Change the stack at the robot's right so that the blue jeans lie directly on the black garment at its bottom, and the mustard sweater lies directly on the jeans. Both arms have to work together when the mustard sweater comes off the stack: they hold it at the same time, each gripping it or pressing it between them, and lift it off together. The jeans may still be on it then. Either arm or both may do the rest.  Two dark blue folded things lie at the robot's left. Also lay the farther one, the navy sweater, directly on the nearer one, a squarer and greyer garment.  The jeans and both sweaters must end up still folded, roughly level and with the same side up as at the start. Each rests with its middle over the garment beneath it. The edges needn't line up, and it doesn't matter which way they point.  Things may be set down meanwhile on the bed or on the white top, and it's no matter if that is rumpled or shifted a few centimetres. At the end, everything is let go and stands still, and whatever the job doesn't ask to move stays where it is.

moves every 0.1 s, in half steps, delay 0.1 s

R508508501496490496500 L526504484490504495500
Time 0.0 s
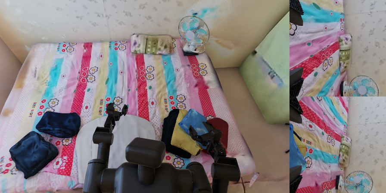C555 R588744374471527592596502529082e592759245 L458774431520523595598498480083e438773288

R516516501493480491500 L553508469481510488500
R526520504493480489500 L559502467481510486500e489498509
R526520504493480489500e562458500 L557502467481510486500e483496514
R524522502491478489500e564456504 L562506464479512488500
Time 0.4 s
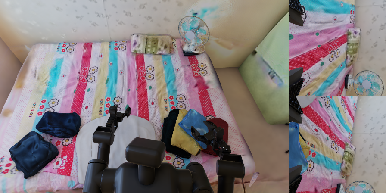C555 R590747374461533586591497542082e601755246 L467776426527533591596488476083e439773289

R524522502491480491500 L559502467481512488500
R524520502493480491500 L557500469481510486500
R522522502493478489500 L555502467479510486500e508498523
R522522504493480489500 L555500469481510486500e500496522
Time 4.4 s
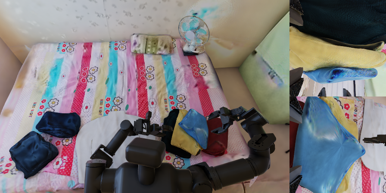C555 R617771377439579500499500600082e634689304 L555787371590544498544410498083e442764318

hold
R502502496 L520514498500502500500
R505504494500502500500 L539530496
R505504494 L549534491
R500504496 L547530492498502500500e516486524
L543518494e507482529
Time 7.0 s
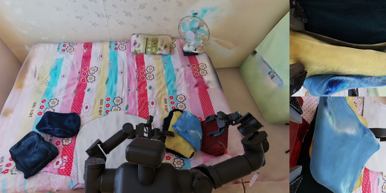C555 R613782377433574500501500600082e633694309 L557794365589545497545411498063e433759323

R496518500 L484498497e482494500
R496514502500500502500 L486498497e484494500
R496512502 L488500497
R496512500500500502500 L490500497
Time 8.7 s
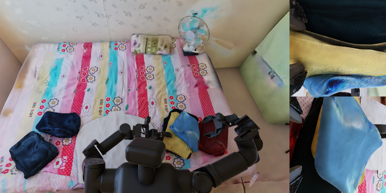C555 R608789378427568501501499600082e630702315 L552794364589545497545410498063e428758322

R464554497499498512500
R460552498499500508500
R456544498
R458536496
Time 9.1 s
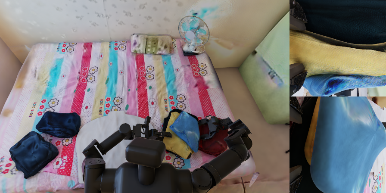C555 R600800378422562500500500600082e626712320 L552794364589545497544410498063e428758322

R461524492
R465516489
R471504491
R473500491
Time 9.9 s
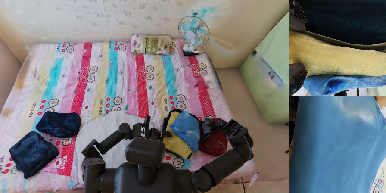C555 R591800376422563499500501600083e628706318 L552790363589545496545411499062e426758321

R443460507 L455462506
R425480505 L439482504
R426492501 L438492502
R426492501 L438494502
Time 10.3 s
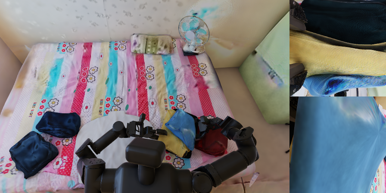C555 R580794377422563500501501600083e630699316 L541784364589545497545411498062e419755320

R422494501 L434494502
R426494501 L438494500
R426494501 L438494502
R424494501 L434494502
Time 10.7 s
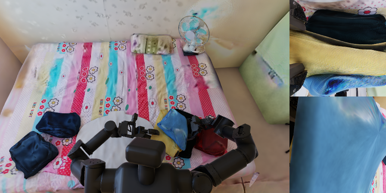C555 R567795377422563500501501600083e628697319 L528785364589545497545411498062e410751317

R426492501 L438494502e470486481
R426496501 L440496502e474488481
R422498501 L436500502
R426498499 L438500502
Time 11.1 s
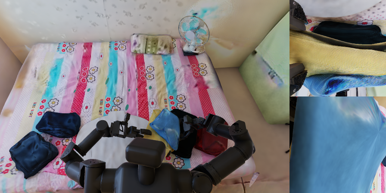C555 R553796378422563501501500600083e625695323 L514785365589545497545411498062e403747313

R426502497 L438504502
R422506499 L435508504
R426506499 L437508504
R428508497 L439510504
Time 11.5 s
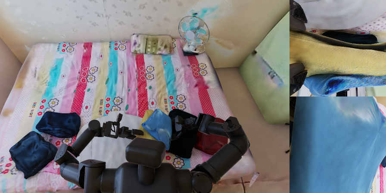C555 R539798378422563500501500600083e620696329 L500787365589545497545411498062e397743310

R424512499 L437514504
R428512497 L440514502
R428512497 L441516505
R426516497 L439520504
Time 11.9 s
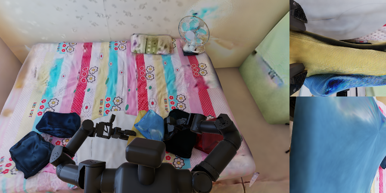C555 R526801379422563500501500600083e614699335 L487791365589545496545411498061e394740308

R430516497 L443520505
R432520500 L443522505
R434520500 L447524505
R442518499 L455522504
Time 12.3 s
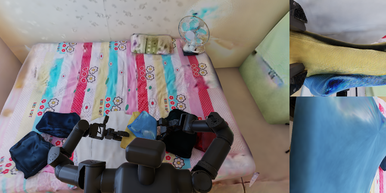C555 R514807379422563500501500600083e607703341 L474796365589545496545411498061e392738307

R460508500 L473512506e491482507
R476512500 L489514505e495486510
R484516500 L498522504
R488518497 L500524500
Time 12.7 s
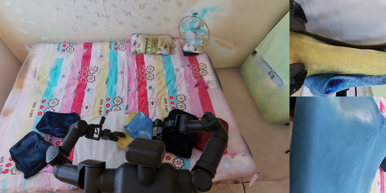C555 R508811379422563500501500600083e602707343 L468800366589545497545411498061e391737308

R488512501 L502518502
R488506501 L504512502
R490504501 L506510503
R492504501 L506508503
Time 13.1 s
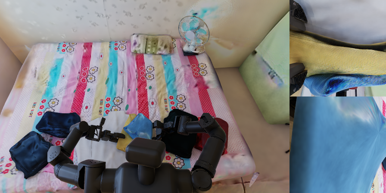C555 R507815379422563500501501600083e600710344 L468804366589545497545411499061e392738309

R492504501 L506510503e501494508
R492508497 L506512501e501494508
R492506497 L504512500
R492502497 L504510498
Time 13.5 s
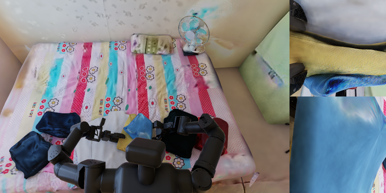C555 R507817379422563500501500600083e600712344 L468806366590544497544410499061e392737309

R494498497 L504508498
R494498497 L504506498
R494496497 L504506498
R494496497 L504506498
R496498498 L504506498
R496498498 L504506498
R496498498 L504506498
R496498498 L504506498
R496498498 L504504498
R496498498 L504504498
R496498498 L504504498
L504504498
L504504498
L504504498
L504504498
L504504498
R528482499 L504504498
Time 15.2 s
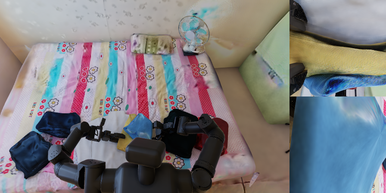C555 R506817379422562500500500600083e600712344 L468806366590544497544410498061e392737310

R558468497 L504504498
R576458505 L502504498
R579458511 L498504500
R577450509524498500500 L498504500
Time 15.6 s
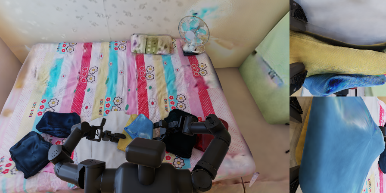C555 R516810378421561499499500600083e608708339 L469806366590544497544410498061e392737310

R573438509546492502500
R557436497554490503500
R541442494556492503500
R521462488554490505500
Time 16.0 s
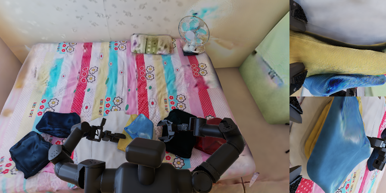C555 R527797378419557513491467594083e620701329 L469806366590544497544410498060e393737310

R513480489554490505500
R507492487554492503492
R505494484554492503492
R500494482554490505490
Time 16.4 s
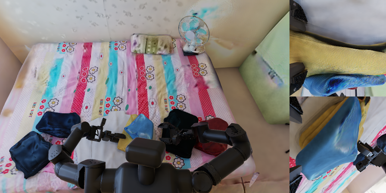C555 R527791374414545526485431570080e626701322 L469806366590544497544410498060e393737310

R500496482554492505493
R500496482554492503493
R498494480554492503495
R498494482556492505493
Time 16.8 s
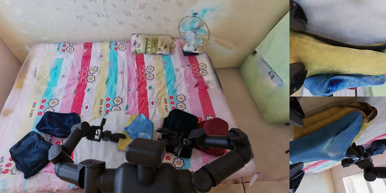C555 R525788369410528532483408534071e628705318 L469806366590544497544410498060e393738310

R498496480556490505494
R503504490530496501500
R508508503506502499500
R511506507
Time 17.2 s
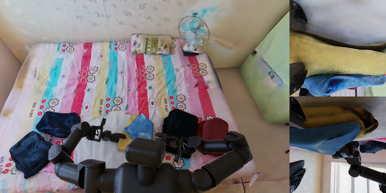C555 R523786365407515533486401505065e628709318 L469806366590544497544410498060e393738310

R511506507
R511506509
R511506509
R509506507
R508504505
R504502502
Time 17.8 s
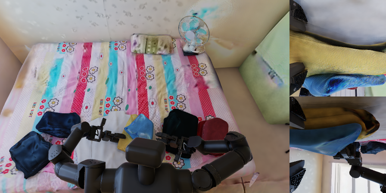C555 R523787366407516534485401505065e628709318 L469806366590544497544410498060e393738310

hold
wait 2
R484516504500504500500
R467530507500508500500
R458526502
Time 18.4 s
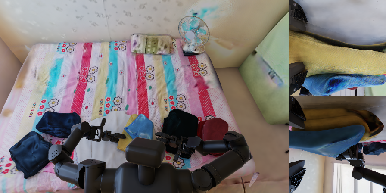C555 R522789368408516536485401505065e627710319 L469806366590544497544410498060e393737310

R459516504
R465506509
R469502509
R469500509
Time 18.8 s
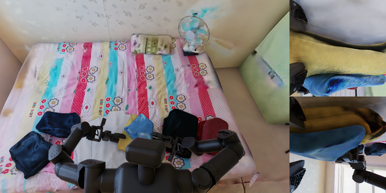C555 R515792369409516537485401506065e622714324 L469806366590544497544410498060e393737310

R467500511
R469500511
R469500511
R481500506500500500460
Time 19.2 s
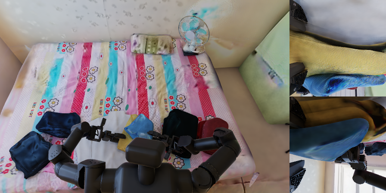C555 R509792372409516537485401506065e619715328 L469806366590544497544410498060e393737310

R492500499500500500460
R498502498500500500460
R496500498500500502460
R496498498500500502464
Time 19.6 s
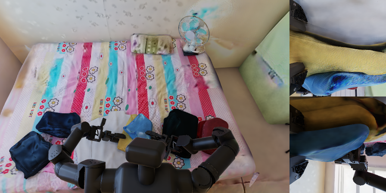C555 R508792372409516538485401506037e618716329 L469806366590544497544410498060e393737310

R496496498500500502465
R496496500500500500465
R504482496502500504490
R513466493501500506490
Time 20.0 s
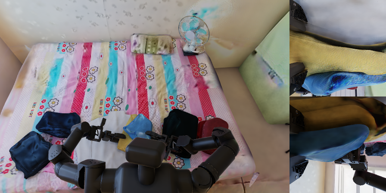C555 R508792372409516538485401506036e618716328 L469806366590544497544410498060e393737310

R517460494503500506490
R515458491503500508490
R509474495
R502490498
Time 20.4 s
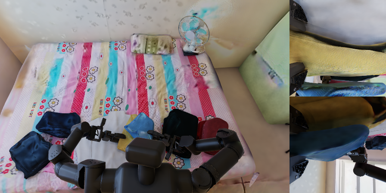C555 R511785371408511538490401504035e622713325 L469806366590544497544410498060e393737310

hold
hold
R528498499500508498490
R558500497498516498490
R572504499498520498490
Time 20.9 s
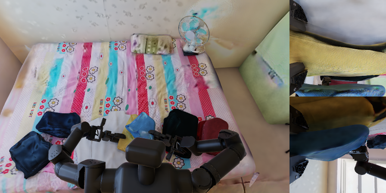C555 R515784371410511542490401505035e624712321 L469806366590544497544410498060e393737310

R569502496498518498490
R571500497498520498490
R568500498498520498490
R569500496498520498490
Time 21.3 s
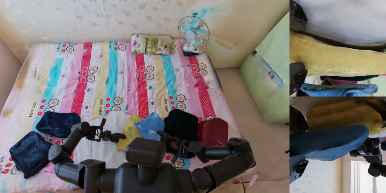C555 R530785370417513554489401508035e632710310 L469806366590544497544410498060e393737310

R571500497498520498490
R568502498496520498490
R568502498496520498490
R570500499498520498490
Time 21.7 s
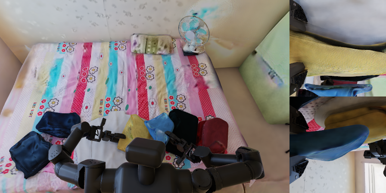C555 R546785370427516567489401512035e637708295 L469806366590544497544410498060e393737310

R568500498498518498490
R569500496498518498490
R571500497498520498490
R568502498498520498490
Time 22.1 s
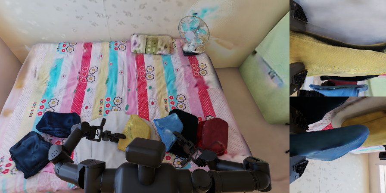C555 R559785369436518575489402514035e639707284 L469806366590544497544410498060e393737310

R566504498498520498490
R570506499498522498490
R568508498496522498490
R548516499491514493490
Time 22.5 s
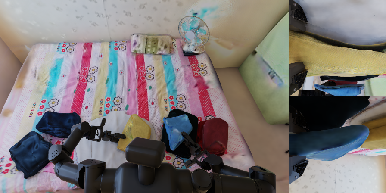C555 R573786369448520583490402517035e639706274 L469806366590544497544410498060e393737310

R530526501485506491490
R512528503483502490490
R506532503481502488490
R499520506483500490506
